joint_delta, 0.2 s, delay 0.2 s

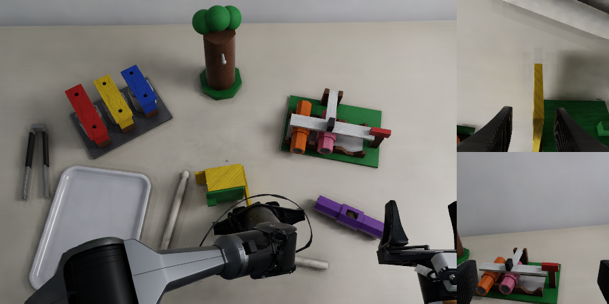R joints 3 -1 -1 3 11 1, 182 -301 228, 100 2 -6, 1 -100 -9, 95. L joints -71 120 -77 35 53 78, 230 -47 55, 49 9 -87, -16 99 1, 33. Camera -2 1 856, 41 0 -91, 0 -100 0

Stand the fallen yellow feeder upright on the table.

L514513510509473487499
